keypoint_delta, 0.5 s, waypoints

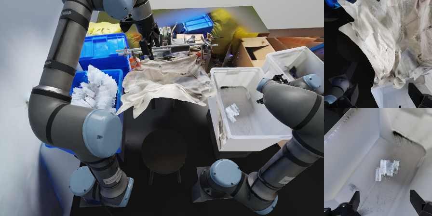R 624 901 665, -25 90 35, 82 0 57, 88. L -34 518 636, 25 97 -7, 29 -1 96, 87. Camera 994, -1 83 55, 100 1 0

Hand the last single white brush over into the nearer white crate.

done
